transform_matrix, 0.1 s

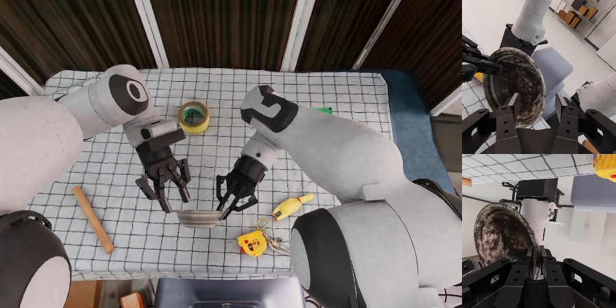R 380 10 152, -85 50 -15, -48 -87 -14, 7. L 392 122 200, -78 -41 -48, -62 64 46, 45. Camera 222 -25 866, 41 3 -91, 5 -100 -1
right matrix: 0.201 -0.480 -0.854 0.380 0.041 -0.867 0.497 0.010 -0.979 -0.135 -0.155 0.152; gripper: 0.007
left matrix: -0.119 -0.617 -0.778 0.392 -0.652 0.640 -0.407 0.122 0.749 0.459 -0.478 0.200; gripper: 0.045

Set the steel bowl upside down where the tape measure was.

right matrix: 0.201 -0.480 -0.854 0.380 0.041 -0.867 0.497 0.011 -0.979 -0.134 -0.155 0.152; gripper: 0.000
left matrix: -0.144 -0.632 -0.762 0.376 -0.660 0.634 -0.402 0.116 0.737 0.445 -0.509 0.199
